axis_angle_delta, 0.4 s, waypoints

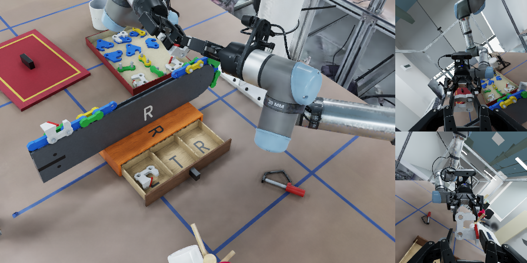R 434 31 333, 16 97 -20, 81 -1 59, 63. L 415 61 356, 13 -97 -19, -80 1 -60, 47. Camera 936 621 904, -47 -46 -75, -75 66 7

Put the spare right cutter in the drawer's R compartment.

right position: -0.4 -4.7 2.5; rotation: 0.22 0.70 0.68 0.1; gripper: 6.3
left position: 0.0 0.0 0.0; rotation: -0.14 -0.99 -0.02 0.1; gripper: 0.8
